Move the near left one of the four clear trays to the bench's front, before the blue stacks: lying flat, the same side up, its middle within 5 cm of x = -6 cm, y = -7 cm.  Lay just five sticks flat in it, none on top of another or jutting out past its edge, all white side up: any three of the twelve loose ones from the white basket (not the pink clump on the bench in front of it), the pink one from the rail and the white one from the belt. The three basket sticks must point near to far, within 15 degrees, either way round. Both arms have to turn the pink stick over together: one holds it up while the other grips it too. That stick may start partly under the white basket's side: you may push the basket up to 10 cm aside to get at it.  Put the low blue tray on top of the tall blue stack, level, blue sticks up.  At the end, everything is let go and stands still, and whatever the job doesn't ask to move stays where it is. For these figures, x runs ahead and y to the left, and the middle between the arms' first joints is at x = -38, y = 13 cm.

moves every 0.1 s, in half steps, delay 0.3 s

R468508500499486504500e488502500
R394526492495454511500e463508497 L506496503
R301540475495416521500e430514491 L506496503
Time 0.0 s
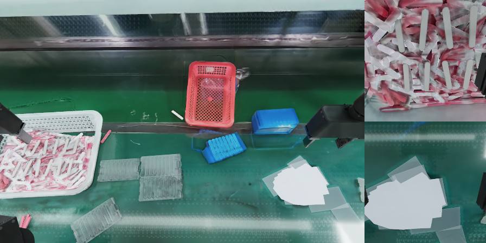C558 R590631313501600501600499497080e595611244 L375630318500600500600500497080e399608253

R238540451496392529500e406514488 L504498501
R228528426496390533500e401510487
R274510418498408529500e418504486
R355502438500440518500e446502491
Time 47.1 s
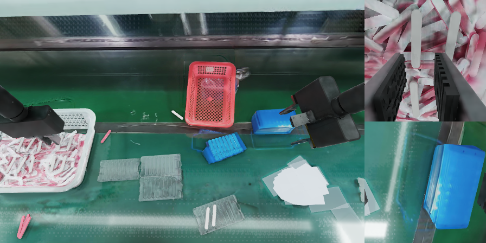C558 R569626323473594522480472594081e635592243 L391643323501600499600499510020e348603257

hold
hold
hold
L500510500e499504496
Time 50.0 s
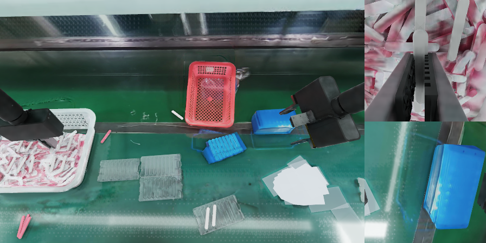C558 R569626323473594522480472594081e635592243 L403639317503600499600497506007e350604257

L521490493
hold
hold
hold
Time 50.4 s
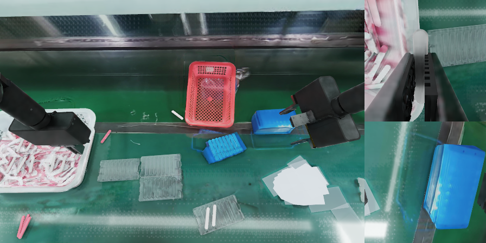C558 R569626323473594522480472594081e635592243 L425629309511599500599489496007e365604262

L523512493498502500494e516504498
L587542471496504499494e553516491
L665570438491504495494e602528479
L729584400491508491494e642532463
L764574373494512489494e665524450
L766548357498514488494e668510444
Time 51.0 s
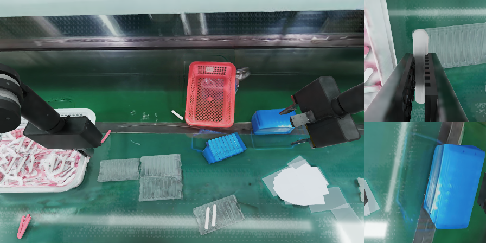C558 R569626323473594522480472594081e635592243 L436635307510599498599490496007e372606260

L742518360502514488494e656496445
L693498384504510487494e625488452
L619490426503506492494e577488470
L548492468e533494488
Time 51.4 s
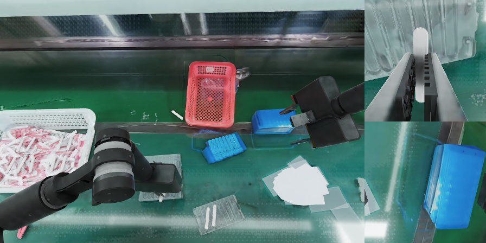C558 R569626323473594522480472594081e635592243 L487648282517598496598482490007e401610252

L515494490e506496503
Le495496509
Le495498509
Le495498509
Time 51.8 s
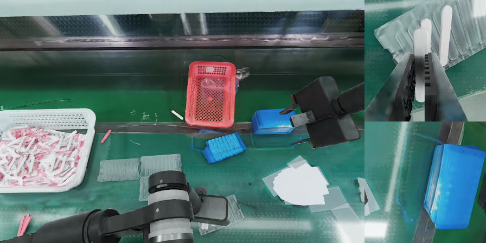C558 R569626323473594522480472594081e635592243 L509647269523597497596477486007e417609245

L500512500e496502501
L500534498e488506500
L498540498e486506500
L498522496e489502507
L498504498e493496511
Le494496513
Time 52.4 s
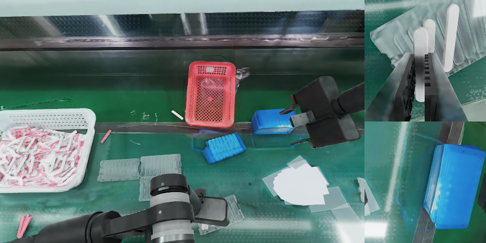C558 R569626323473594522480472594081e635592243 L509651269523597497596477486007e417609244

Le494496513
Le494496513
L498488502500500500514
L496476502500500500513
L496476502500500500506
L498488502e510502487
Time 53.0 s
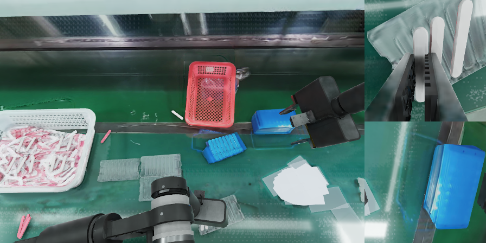C558 R569626323473594522480472594081e635592243 L509652269522597497596477486010e416610243

L500496502e508504485
L504498498
hold
hold
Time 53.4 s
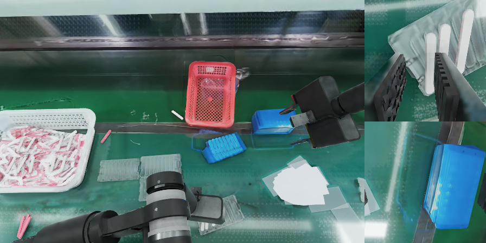C558 R569626323473594522480472594081e635592243 L507650270521598497597478486020e416610243

hold
L492502519506502499500e491500509
L475500572518512500500e472492536
L449494636533522504500e448480569
L424474695547528506500e426464596
L409448730556532509500e411448610
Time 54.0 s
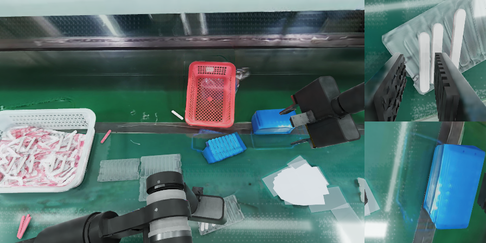C558 R569626323473594522480472594081e635592243 L507649272523597499596477482020e415609244

L398424737556532515500e407434609
L399408717553528517500e416430596
L414408675544520514500e429436574
L443436606527512509500e453458544
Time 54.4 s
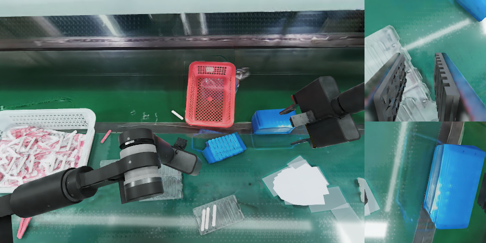C558 R569626323473594522480472594081e635592243 L493642312522594527589492455020e401602261

L475472544511504505500e480482519
L493492511
hold
hold
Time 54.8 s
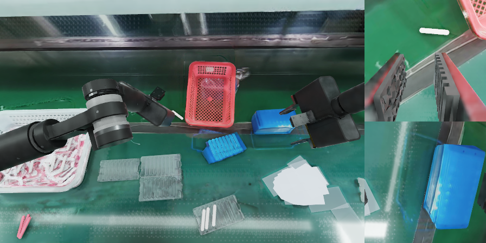C558 R569626323473594522480472594081e635592243 L478627342519586548582513444020e389592275

hold
L500500500500500500512
L500498500500500500512
Le516518482
Le516518482
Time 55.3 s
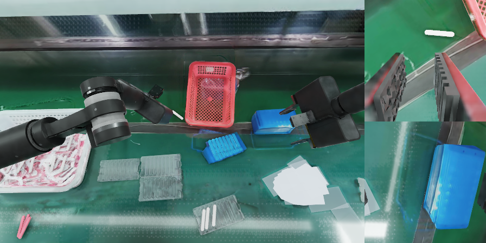C558 R569626323473594522480472594081e635592243 L477627343519585548582514444024e388592275

L505504495
hold
hold
hold
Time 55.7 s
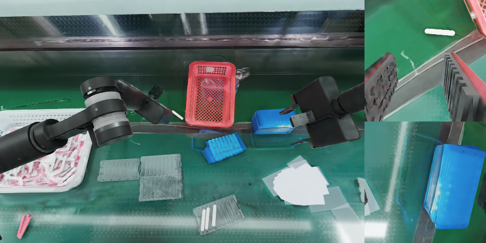C558 R569626323473594522480472594081e635592243 L477627343518586548582514444032e390593274

hold
hold
L500502502e502500500
L501506504498504502500e502498502
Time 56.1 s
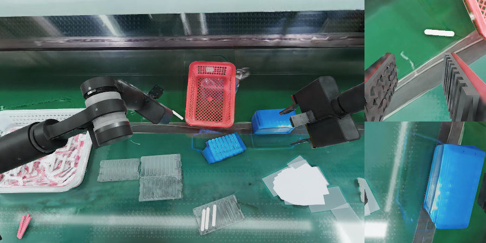C558 R569626323473594522480472594081e635592243 L477627343519586548582514444032e390593273

L501510506497510504500e502496504
L501516510495512505500e504494503
L502522512493516505500e505492505
L504526514491520507500e507490507
